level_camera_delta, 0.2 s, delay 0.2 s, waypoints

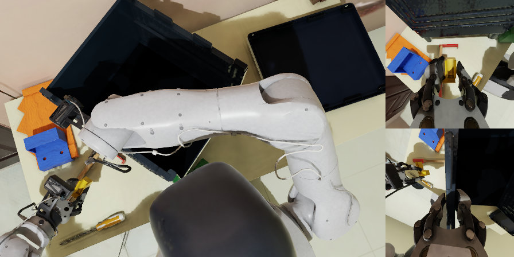R -212 827 138, -28 96 9, 54 8 84, 21. L -326 998 17, 39 62 67, 84 6 -54, 27. Camera 1166, 0 98 19, 100 0 0

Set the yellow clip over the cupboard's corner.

R502503499499500498523 L495450511532519553473
